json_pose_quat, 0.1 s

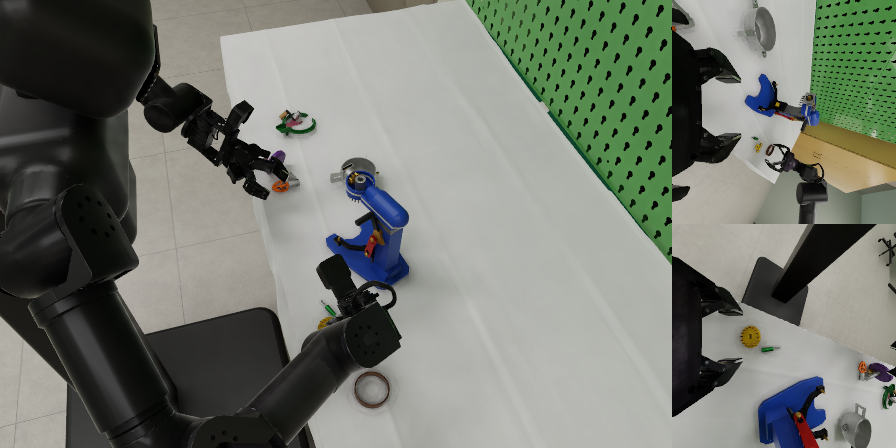R 361 -175 64, -18 43 -88, 94 33 -3, 65. L 305 172 126, 65 -68 -34, -63 -73 26, 78. Camera 242 -662 1050, 14 60 -79, 97 -23 0
{"right": {"position": [0.361, -0.175, 0.064], "rotation": [0.206, -0.563, -0.790, -0.128], "gripper": 0.065}, "left": {"position": [0.305, 0.172, 0.126], "rotation": [0.301, 0.789, -0.214, 0.491], "gripper": 0.078}}

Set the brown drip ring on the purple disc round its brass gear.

{"right": {"position": [0.360, -0.168, 0.070], "rotation": [0.154, -0.567, -0.805, -0.083]}, "left": {"gripper": 0.080}}
